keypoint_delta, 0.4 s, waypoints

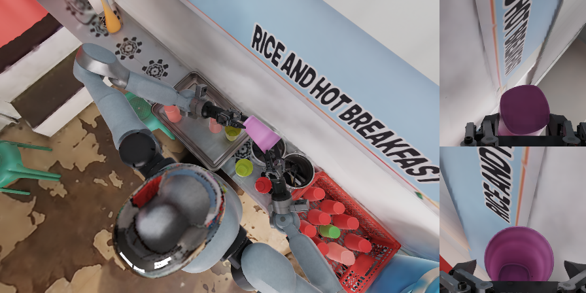R 177 758 174, -22 -37 90, 47 77 43, 101. L 98 758 253, 82 -36 -45, -57 -64 -52, 57. Camera 1142, -1 98 22, 100 1 0

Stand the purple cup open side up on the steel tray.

R498496507498496497502503503 L500500500507507505494493494
